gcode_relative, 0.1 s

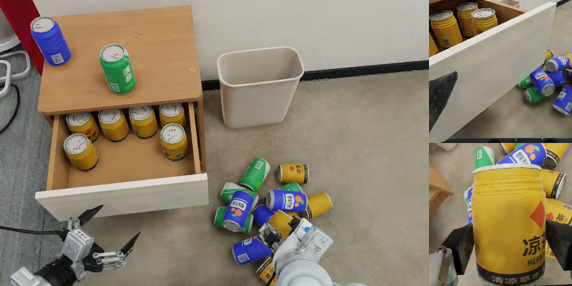R 345 -201 263, 58 -9 -81, -61 -71 -35, 65. L 384 146 426, 68 -64 -34, -70 -72 -4, 101. Camera 86 1 1193, 50 -9 -86, -17 -98 0

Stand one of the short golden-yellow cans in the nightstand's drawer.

T1 G91 G1 X4.0 Y3.5 Z7.7 A-1.6 B-1.9 C3.1 S23.7
T2 G91 G1 X-3.7 Y-11.8 Z6.0 A1.9 B1.0 C-3.2 S101.4
